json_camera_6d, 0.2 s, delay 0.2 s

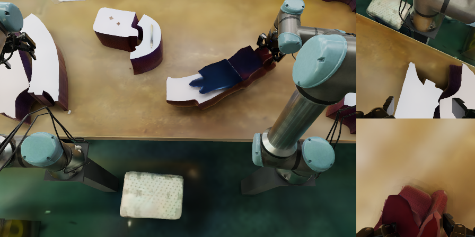R 411 -287 1196, 0 37 93, 64 71 -29, 69. L -572 -205 943, 9 54 84, -91 38 -15, 88. Camera 1075, -1 -37 -93
{"right": {"position": [0.411, -0.287, 1.196], "rotation": [0.767, -0.595, 0.238, 0.641, 0.711, -0.290], "gripper": 0.069}, "left": {"position": [-0.572, -0.205, 0.943], "rotation": [0.396, 0.752, -0.526, -0.914, 0.380, -0.145], "gripper": 0.088}}

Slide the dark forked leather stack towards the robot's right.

{"right": {"position": [0.453, -0.393, 1.238], "rotation": [0.455, -0.827, 0.330, 0.891, 0.421, -0.173], "gripper": 0.031}, "left": {"position": [-0.570, -0.201, 0.949], "rotation": [0.397, 0.751, -0.527, -0.913, 0.380, -0.146], "gripper": 0.088}}
